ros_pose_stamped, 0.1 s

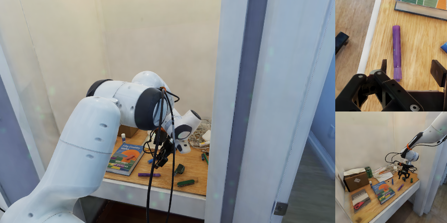R 575 195 83, -29 49 -82, 86 51 0, 66. Camera -72 -342 765, 74 53 -42, 57 -82 -2
pose: {position: {x: 0.5748, y: 0.1955, z: 0.0826}, orientation: {x: -0.471, y: -0.831, z: -0.146, w: 0.258}}
gripper: {position: 0.0657}

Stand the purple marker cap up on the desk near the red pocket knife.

pose: {position: {x: 0.5541, y: 0.2096, z: 0.0416}, orientation: {x: -0.472, y: -0.831, z: -0.143, w: 0.257}}
gripper: {position: 0.0443}
